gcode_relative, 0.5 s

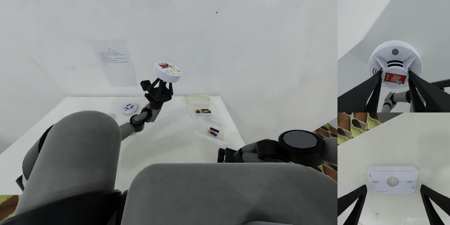R 196 -193 23, 1 0 -100, 38 92 1, 88. L 410 74 312, 1 -35 94, -69 68 26, 43. Base. Camera 64 58 494, 70 1 -72, 0 -100 -1

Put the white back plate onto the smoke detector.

T1 G91 G1 X-1.7 Y-1.2 Z-10.4 A0.0 B0.0 C0.2 S87.6
T2 G91 G1 X0.0 Y0.0 Z0.0 A0.0 B0.0 C0.0 S0.0
